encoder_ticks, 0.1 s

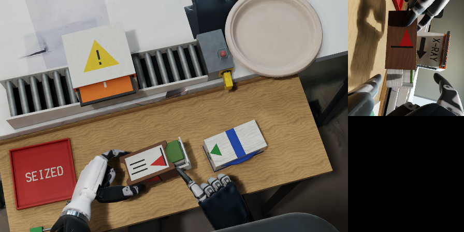R joints 4 -1 27 3 -93 0 -47, 340 19 55, 78 57 -27, 17 22 96, 69, tips -19 69 179, -18 154 187, -23 86 125, -40 84 125, -57 84 117. L joints -10 -1 12 -20 47 17 -60, 379 111 34, 14 -92 -37, 97 19 -12, 63, tips 21 82 170, 21 164 175, 26 105 118, 46 107 114, 62 108 107. Camera 123 74 1121, 31 -5 -95, -17 -99 0
2098,2041,2354,2084,993,2052,1512,69,-19,69,179,-18,154,187,-23,86,125,-40,84,125,-57,84,117,1934,2036,2182,1823,2577,2242,1369,63,21,82,170,21,164,175,26,105,118,46,107,114,62,108,107

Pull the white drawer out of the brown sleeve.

2106,2033,2352,2000,1019,2039,1695,74,-19,69,179,-18,154,187,-23,86,125,-40,84,125,-57,84,117,2005,1997,2174,1804,2632,2209,1465,18,21,82,170,21,164,175,26,105,118,46,107,114,62,108,107
